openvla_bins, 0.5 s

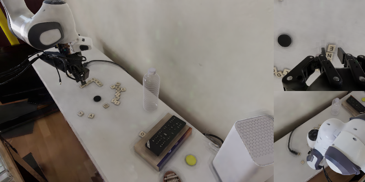R -258 -46 817, 3 71 71, -83 -38 41, 34. Camera 575, -3 -71 -70

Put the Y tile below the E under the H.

135 152 103 126 80 81 97
